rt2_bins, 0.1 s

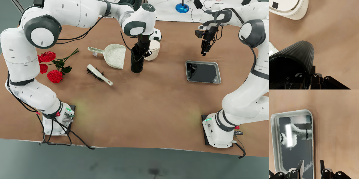R 551 -491 81, -47 0 -88, 88 0 -47, 37. L 366 -4 220, -4 1 -100, -65 -76 2, 7. Camera -289 14 1030, 45 2 -89, 7 -100 1

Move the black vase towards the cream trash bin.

0 128 128 128 128 128 128 143 128 128 128 128 128 128 255
